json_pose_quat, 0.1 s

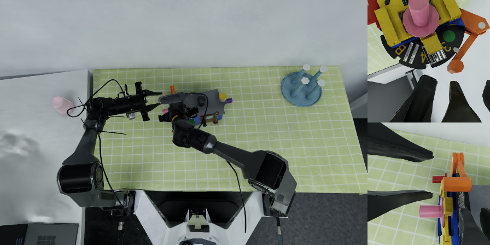R 342 72 199, 69 15 -71, 23 -97 1, 13. L 368 138 220, 38 -81 -45, 89 20 40, 28. Camera -4 -1 999, 33 5 -94, 0 -100 -6
{"right": {"position": [0.342, 0.072, 0.199], "rotation": [0.039, -0.918, -0.107, -0.381], "gripper": 0.013}, "left": {"position": [0.368, 0.138, 0.220], "rotation": [0.495, 0.610, 0.595, -0.170], "gripper": 0.028}}

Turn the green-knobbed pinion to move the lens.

{"right": {"position": [0.341, 0.071, 0.200], "rotation": [0.046, -0.918, -0.107, -0.379], "gripper": 0.012}, "left": {"rotation": [0.495, 0.610, 0.594, -0.170]}}
